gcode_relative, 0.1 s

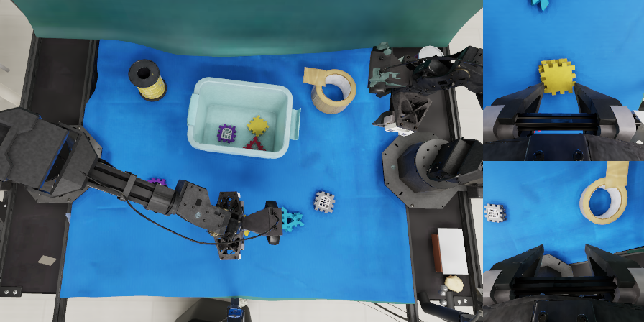R 104 -294 190, 5 21 -98, 98 -18 1, 60. L -156 18 28, -6 -16 -99, -100 -3 7, 45. Camera -158 20 819, 21 -2 -98, 1 -100 2

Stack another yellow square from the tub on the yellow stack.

T1 G91 G1 X0.0 Y0.0 Z0.0 A0.0 B0.0 C0.0 S60.6
T2 G91 G1 X0.5 Y0.0 Z-0.1 A0.0 B0.0 C0.0 S38.4
